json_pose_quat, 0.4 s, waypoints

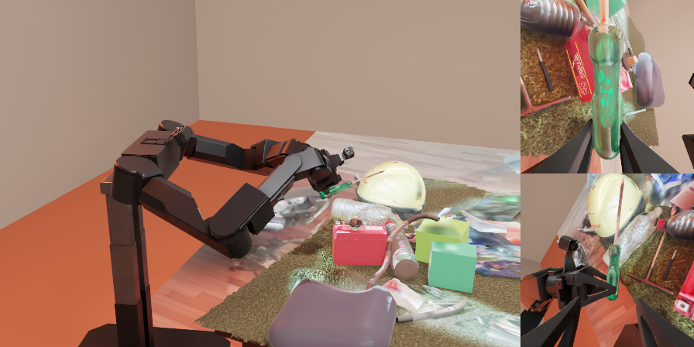R 679 -48 254, 33 80 -50, 44 -60 -67, 55. L 669 37 162, 46 -74 -49, -24 -63 74, 24. Base. Camera 672 -1692 853, -12 93 -34, 99 13 0
{"right": {"position": [0.679, -0.048, 0.254], "rotation": [0.428, -0.857, -0.131, -0.256], "gripper": 0.055}, "left": {"position": [0.669, 0.037, 0.162], "rotation": [0.429, 0.862, -0.007, 0.268], "gripper": 0.024}, "base": [0.000, 0.000, 0.000]}

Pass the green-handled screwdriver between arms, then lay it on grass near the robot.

{"right": {"position": [0.683, -0.036, 0.246], "rotation": [0.428, -0.857, -0.133, -0.255], "gripper": 0.056}, "left": {"position": [0.670, 0.036, 0.167], "rotation": [0.456, 0.843, -0.009, 0.286], "gripper": 0.010}}
